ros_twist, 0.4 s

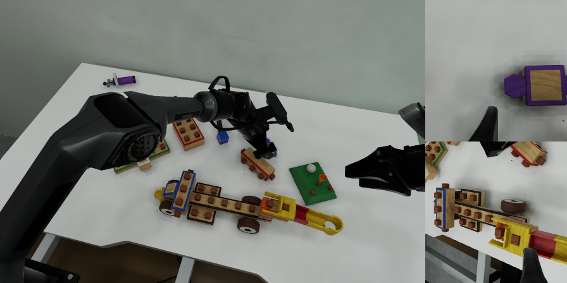R 289 -234 225, 14 63 -77, 9 -78 -62, 41. L 452 -75 50, 22 -43 -87, -88 -48 1, 78. Camera 21 -22 643, 56 12 -82, 21 -98 0

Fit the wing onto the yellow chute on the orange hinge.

right_twist: {linear: {x: 0.000, y: 0.000, z: -0.001}, angular: {x: 0.00, y: 0.00, z: 0.00}}
right_gripper: {position: 0.041}
left_twist: {linear: {x: 0.000, y: 0.000, z: -0.001}, angular: {x: 0.01, y: 0.00, z: 0.00}}
left_gripper: {position: 0.079}
